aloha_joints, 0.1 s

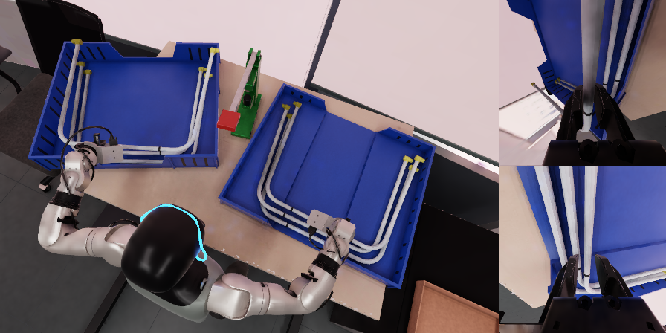R joints -37 -65 13 27 -29 -4 78, 307 -345 65, 24 -7 -97, 97 -5 24, 25. L joints 32 69 48 -11 16 12 -56, 219 427 151, 63 30 -72, -66 -28 -69, 12. Camera 20 -142 964, 38 14 -92, 43 -90 4
[0.553, 1.208, 0.843, -0.192, 0.284, 0.215, -0.981, 0.15, -0.652, -1.136, 0.230, 0.474, -0.503, -0.076, 1.362, 0.30]

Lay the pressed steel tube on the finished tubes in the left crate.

[0.412, 1.310, 0.635, -0.152, 0.288, 0.410, -0.936, 0.00, -0.652, -1.136, 0.230, 0.474, -0.503, -0.076, 1.362, 0.31]
